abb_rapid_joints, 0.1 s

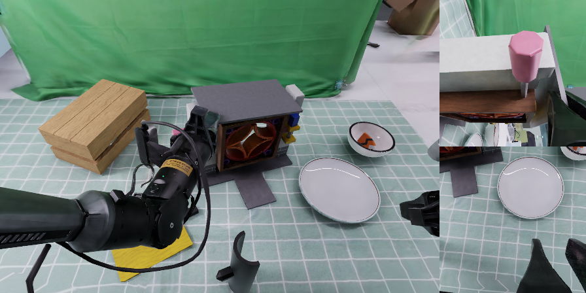R joints 3 49 -39 -3 48 -2, 210 -272 186, 53 7 -85, 12 -99 0, 31. L joints -50 98 -41 -34 -57 -66, 375 37 202, 94 -33 -4, 2 -8 100, 5. Camera 12 29 517, 69 -2 -73, 1 -100 3
T_ROB_R: MoveAbsJ [2.7,49.1,-38.9,-2.7,47.5,-2.1], vmax, fine, tool0;
T_ROB_R: g_MoveTo 31.5;
T_ROB_L: MoveAbsJ [-50.0,98.0,-40.5,-34.0,-56.7,-66.3], vmax, fine, tool0;
T_ROB_L: g_MoveTo 5.0;

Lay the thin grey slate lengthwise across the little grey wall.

T_ROB_R: g_MoveTo 32.1;
T_ROB_L: MoveAbsJ [-50.2,99.0,-41.8,-34.3,-56.8,-67.1], vmax, fine, tool0;
T_ROB_L: g_MoveTo 0.0;
